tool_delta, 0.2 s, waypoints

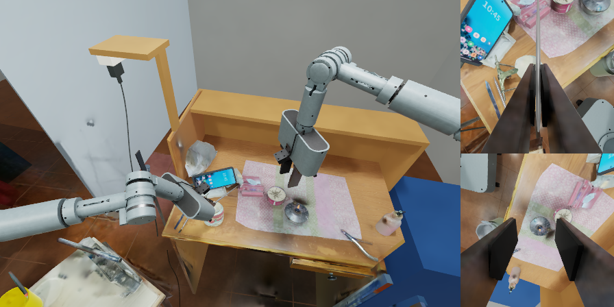R 169 481 405, -1 100 1, -27 -1 96, 44. L -64 606 391, 39 85 36, 70 -2 -72, 4. Base. Camera 757, 0 69 72, 100 0 0

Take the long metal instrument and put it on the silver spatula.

R500500500500500500501 L459466499511503484496 B500500500
